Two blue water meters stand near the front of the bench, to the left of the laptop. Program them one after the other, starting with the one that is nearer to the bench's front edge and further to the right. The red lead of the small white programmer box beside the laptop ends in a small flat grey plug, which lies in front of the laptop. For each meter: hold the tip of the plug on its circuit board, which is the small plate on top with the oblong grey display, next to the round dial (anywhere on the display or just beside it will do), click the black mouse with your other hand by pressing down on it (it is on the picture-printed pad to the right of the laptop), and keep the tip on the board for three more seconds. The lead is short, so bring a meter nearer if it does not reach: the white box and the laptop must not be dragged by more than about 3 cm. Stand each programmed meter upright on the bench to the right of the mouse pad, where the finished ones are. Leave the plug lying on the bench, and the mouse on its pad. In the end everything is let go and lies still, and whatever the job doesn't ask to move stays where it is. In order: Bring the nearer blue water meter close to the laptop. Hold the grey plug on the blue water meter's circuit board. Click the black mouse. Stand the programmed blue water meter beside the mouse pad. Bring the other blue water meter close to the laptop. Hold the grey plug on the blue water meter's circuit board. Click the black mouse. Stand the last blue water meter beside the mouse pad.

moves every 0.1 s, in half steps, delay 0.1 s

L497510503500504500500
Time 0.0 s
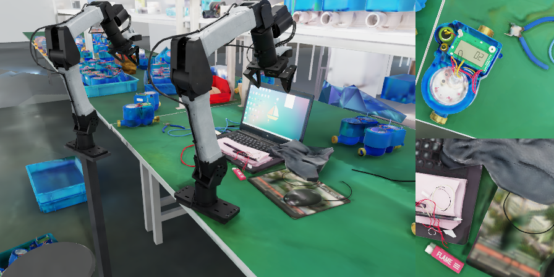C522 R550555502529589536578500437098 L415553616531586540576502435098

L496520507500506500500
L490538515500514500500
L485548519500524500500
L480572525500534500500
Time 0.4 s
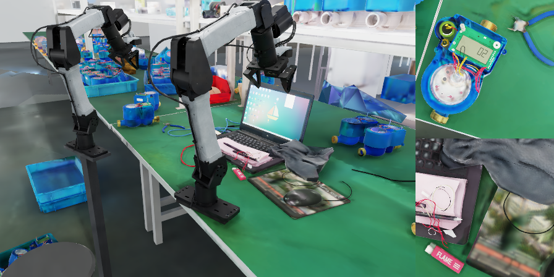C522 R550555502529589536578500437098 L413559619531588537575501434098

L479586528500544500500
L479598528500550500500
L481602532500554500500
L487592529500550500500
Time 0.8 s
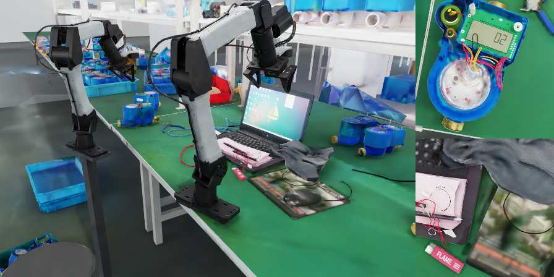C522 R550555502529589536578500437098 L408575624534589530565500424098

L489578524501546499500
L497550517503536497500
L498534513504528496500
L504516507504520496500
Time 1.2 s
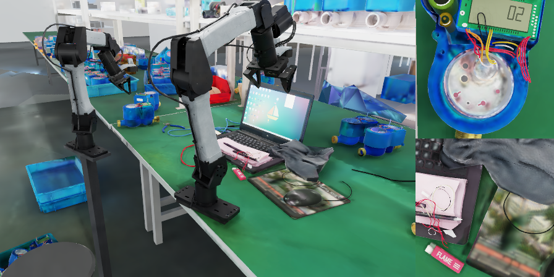C522 R550555502529589536578500437098 L404588628538590521550499414098

L504504504504514496500
L507498504504508496500
L506498503503506494500
L504498504503504494500
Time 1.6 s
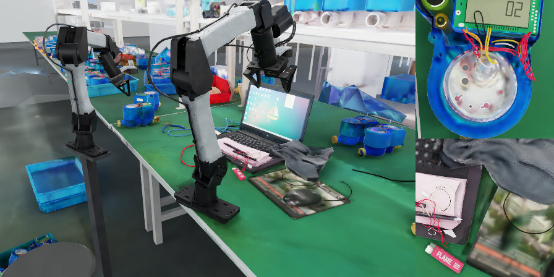C522 R550555502529589536578500437098 L404589628539590519546500411098

L506498503502504496500
L504500502
L504500502
hold
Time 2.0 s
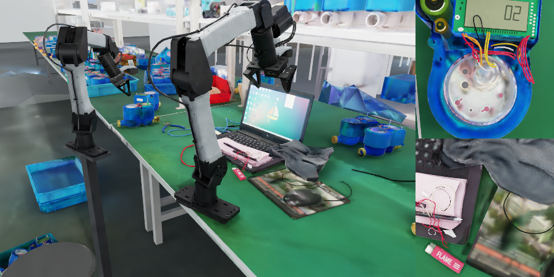C522 R550555502529589536578500437098 L405589629540589519544500410098

hold
hold
hold
L494508500
L490516498
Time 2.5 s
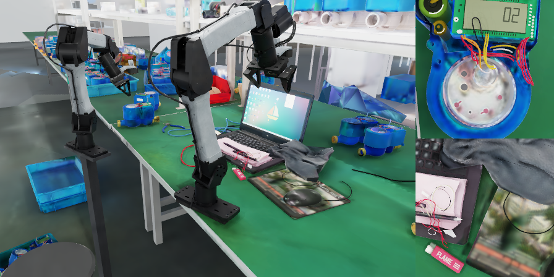C522 R550555502529589536578500437098 L405589629541589519544499410098

L480536491
L475550485
L469558482500502500500
L468558481
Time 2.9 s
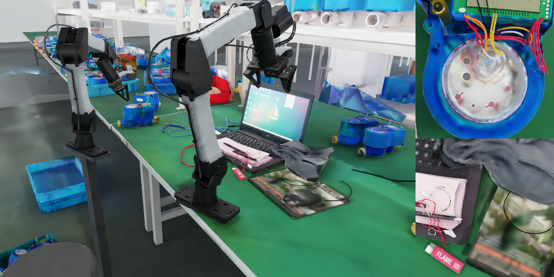C522 R550555502529589536578500437098 L402597628541589519545498411098

L476554484503506500500
L485548487504506499500
L497542494504506499500
L506542497
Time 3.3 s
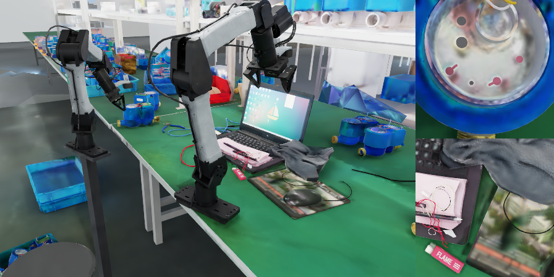C522 R550555502529589536578500437098 L398606627541589519544499410098

L517538500
L523536501
L530526502
L531518504
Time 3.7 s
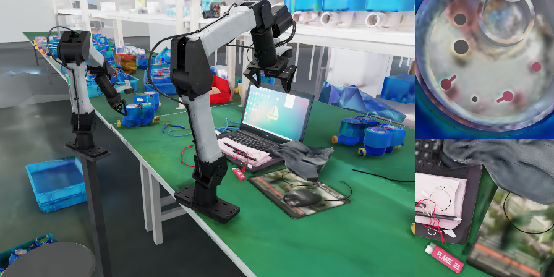C522 R550555502529589536578500437098 L400613628542588521542501409098

L530510505496496501500
L528506506496494501500
L527504511497494503500
L527500513497494503500
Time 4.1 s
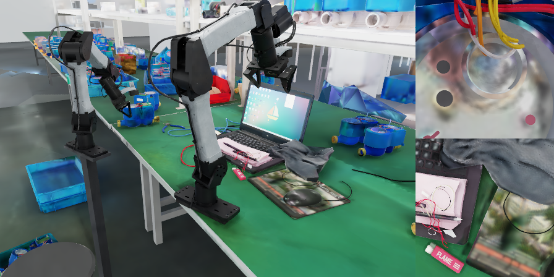C522 R550555502529589536578500437098 L405615629543588519541500409098

L519496515498494504500
L515490519503496503500
L509486521506496503500
L508484520504498502500
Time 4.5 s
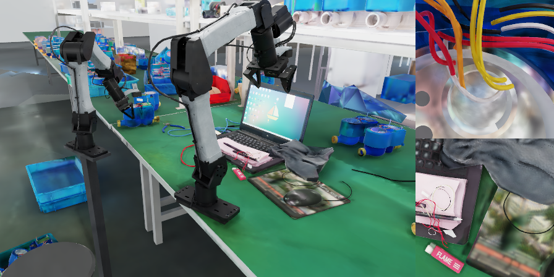C522 R550555502529589536578500437098 L407617628542589517542497409098

L507484519
L505484517
L505482517504498502500
L505482517
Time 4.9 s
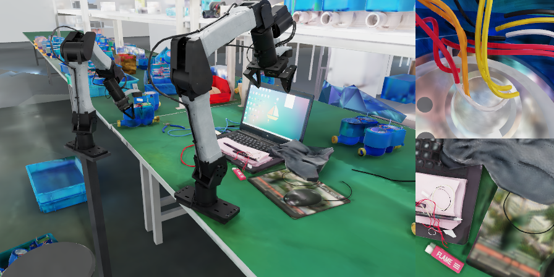C522 R550555502529589536578500437098 L408617629542589517542498409098

L504486513
L500494506
hold
hold
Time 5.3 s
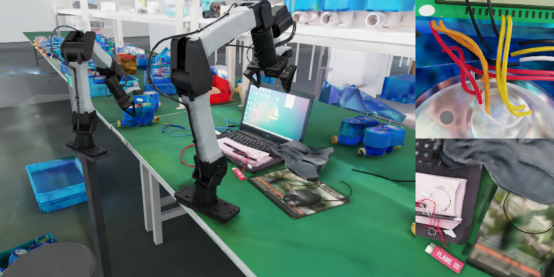C522 R550555502529589536578500437098 L408615631542589519543499409098

hold
hold
hold
hold
L500500500500500500460
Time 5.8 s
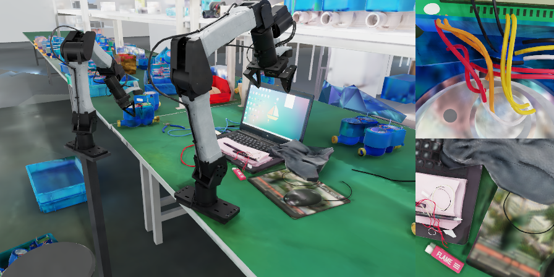C522 R550555502529589536578500437098 L408615631541589519543499410098

L500500500500500500460
L500500503503500500460
L499500501501500501460
L499502501501500501460
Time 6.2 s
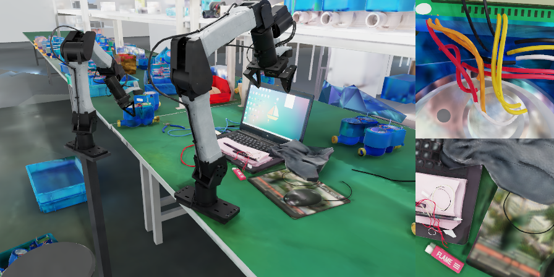C522 R550555502529589536578500437098 L408615631541589518543499410089

L499496501
L499490499501504501490
L497474494501508501490
L497460491501514501490
L508440482506524500490
L523424478509534495490
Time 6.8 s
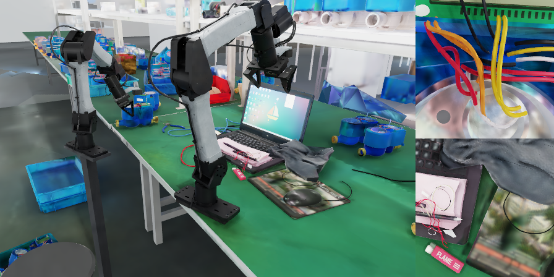C522 R550555502529589536578500437098 L407614629539591515542497409089

L548414463512546489490
L568406452516556482490
L589406440520566475490
L601406426522570471490
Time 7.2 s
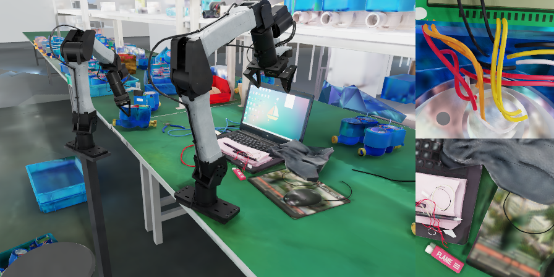C522 R550555502529589536578500437098 L408611619531595499523491403089

L604412418521572469490
L601422406516572468490
L597436396509570469490
L595444388506568469490
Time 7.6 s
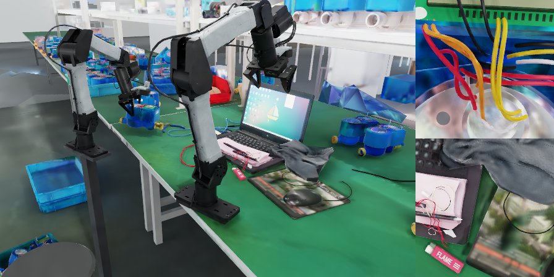C522 R550555502529589536578500437098 L420606605529595490486494401089

L589454382501568472490
L582462378496566473490
L572474384494560476490
L564480393492556477490
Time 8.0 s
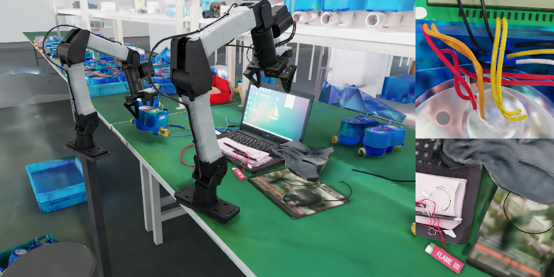C522 R550555502529589536578500437098 L432605589525595482451496413089

L553486405491546479490
L545494416491540479490
L534498429488530481490
L526498437485522484490
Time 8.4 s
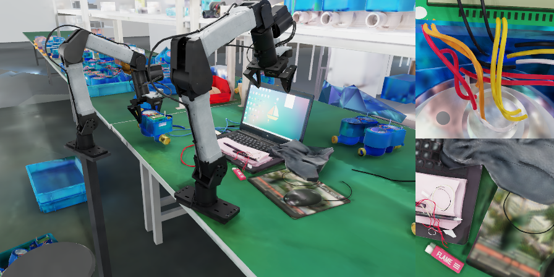C522 R550555502529589536578500437098 L438606577522595478431499428089

L520492448485516484490
L519486457485510484490
L518482464485508484490
L516480468485506484490
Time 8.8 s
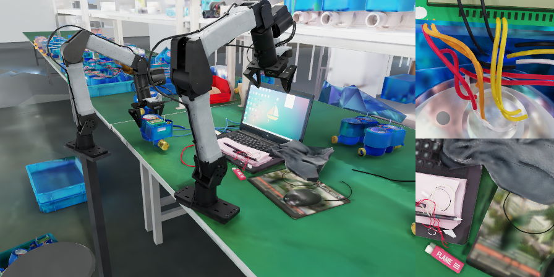C522 R550555502529589536578500437098 L439609573519595476426498433089

L516480471485504484490
L515478472483504483490
L515478472483504483490
L513478471483504483490
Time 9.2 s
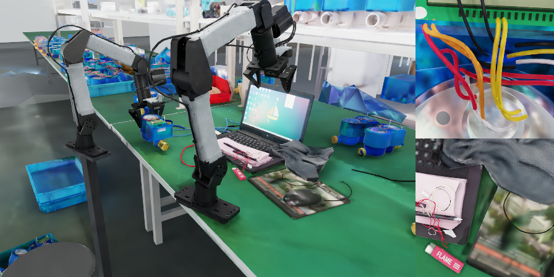C522 R550555502529589536578500437098 L440609573519595476425498433089

L515478472483502483490
L515478475485502484490
L515476478488502484490
L513480482490502487490
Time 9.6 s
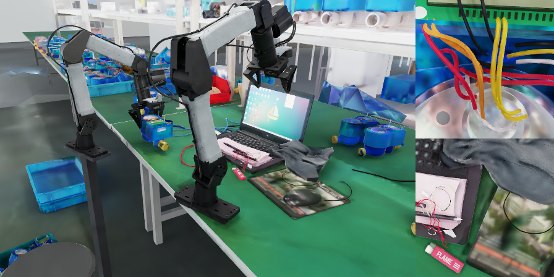C522 R550555502529589536578500437098 L440609572521594473425498434089

L509486486492502491490
L506494492494500497490
L502498496
hold
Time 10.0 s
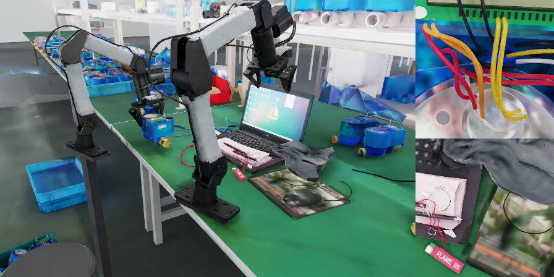C522 R550555502529589536578500437098 L441606570525592470424499435089

hold
hold
R504508493499504501500 L500508500
R507516487497506503500 L500516500
R516532471494514506487 L500524500
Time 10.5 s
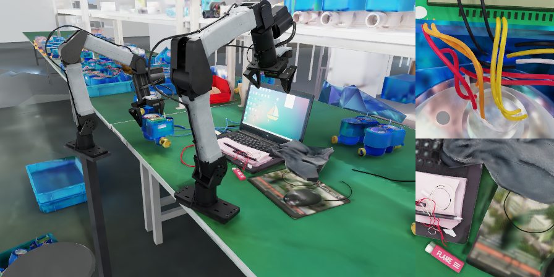C522 R550556502529589535577500437098 L442607570526592470424500435089

R524540458493520507487 L497528500
R533558441490528510475 L496528498
R537568429487532512481 L496530498
R543582415484538515466 L497530500
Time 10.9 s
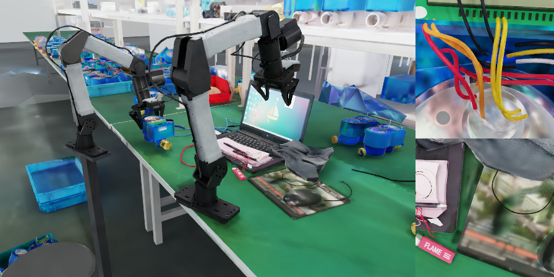C522 R554565495525593527570502428072 L442609570527592470424501435089

R546588409483540517474 L496530498
R549596406483542519465 L496530498
R551602405482542522476 L496530498497500506490
R548596411484538521477 L496528498497500506490
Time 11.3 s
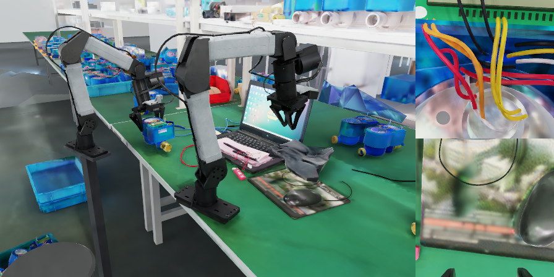C522 R561581481519597514551502414025 L442612570528591471424502435089

R543592415487536521487 L496528498497500506490
R536574427490530515487 L496524498497500506490
R528562437491526514494 L496522498497500506490
R520542454494518508500 L496520498497500506490
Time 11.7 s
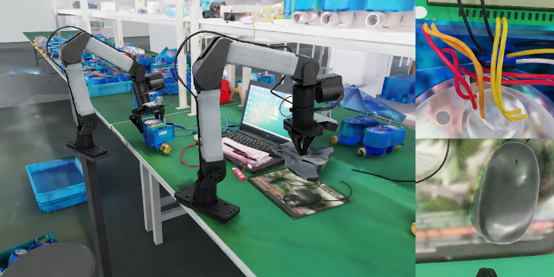C522 R568596468509599505534502406000 L442613570528591471424502435089

R516530465494512506500 L497518497497500506490
R509516478496508501500 L497518497497500506514
R506508486 L496518498497500506510
R503504492 L496514498497500506509
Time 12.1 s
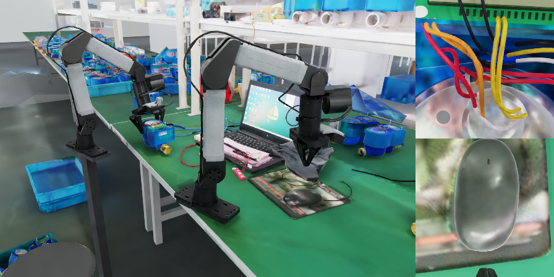C522 R570601464506600503528501404000 L443613569529590469424502435093

R503502492 L484522509505498514500
R503502492 L483526517509498516500
R503500492 L483524517511498514500
R502500496 L483512519511498512500
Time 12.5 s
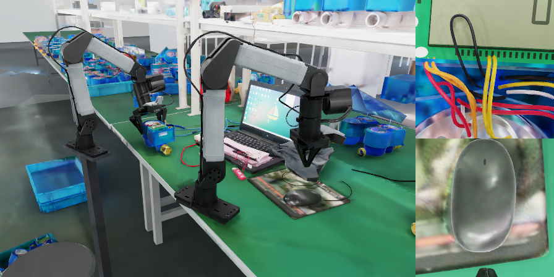C522 R570601463506600502528501404000 L443613567530589465424500435098

L484502518510498510500
L485484517508498506500
L488468520507500504500
L490446521508500503500
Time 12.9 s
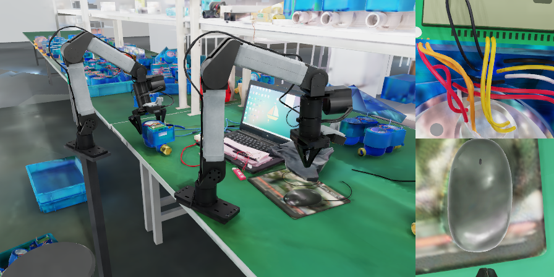C522 R570601463506600502527500404000 L442613568526590466424498435098

L492430524510502499500
L505418517513504496500
L518412510514506495500
L541418494517510498500
